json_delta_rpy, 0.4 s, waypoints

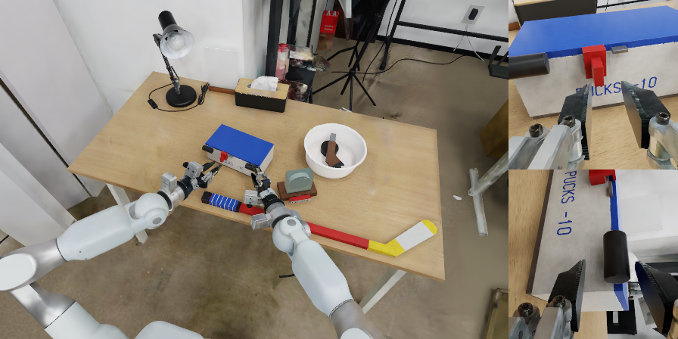R 660 3 90, 79 59 -15, 21 -4 98, 41. L 648 141 87, 91 -33 -26, -34 -94 -1, 23. Camera 30 -184 952, 58 17 -79, 28 -96 0

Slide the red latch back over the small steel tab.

{"right": {"position": {"x": 2.4, "y": -4.0, "z": 2.8}, "rotation": {"roll": 0.0, "pitch": -0.4, "yaw": -0.5}}, "left": {"position": {"x": 0.0, "y": 0.2, "z": 0.0}, "rotation": {"roll": 0.0, "pitch": -0.1, "yaw": 0.0}, "grip": 0.25}}
